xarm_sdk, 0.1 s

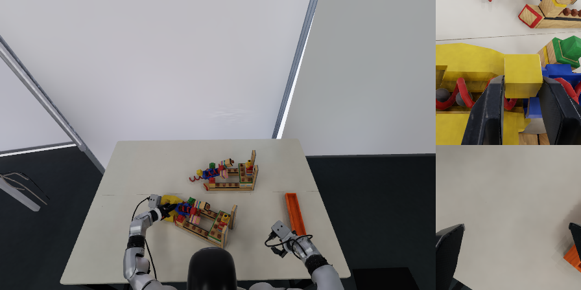R 221 -272 101, 39 20 -90, 61 -79 8, 76. L 412 185 84, 65 -61 -45, -42 -79 45, 24. Camera -64 -9 1015, 67 -3 -74, -4 -100 0
right.set_servo_cartesian([220.7, -272.1, 100.9, 174.8, -25.4, 39.6])
right.set_gripper_position(784)
left.set_servo_cartesian([411.5, 185.1, 84.3, 135.1, -50.2, 9.5])
left.set_gripper_position(246)

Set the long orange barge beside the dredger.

right.set_servo_cartesian([212.7, -335.7, 82.9, 173.6, -32.8, 20.7])
right.set_gripper_position(787)
left.set_servo_cartesian([408.3, 182.0, 78.4, 135.0, -48.8, 9.2])
left.set_gripper_position(95)
